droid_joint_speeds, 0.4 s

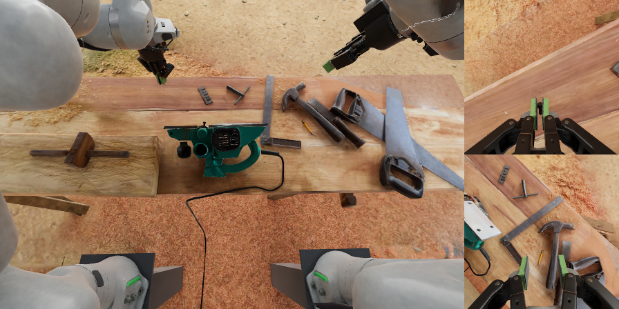R joints 1 -15 -4 -142 29 140 -68, 512 -270 273, 30 33 -90, 73 -68 0, 45. L joints -12 37 7 -100 -7 136 25, 659 235 43, 0 -1 -100, -44 -90 1, 10. Camera 68 5 694, 40 -3 -91, -2 -100 2

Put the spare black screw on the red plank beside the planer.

[0.00, 0.00, 0.00, 0.00, 0.00, 0.00, 0.00, 0.49, 0.00, 0.00, 0.00, 0.00, 0.00, 0.00, 0.00, 1.00]
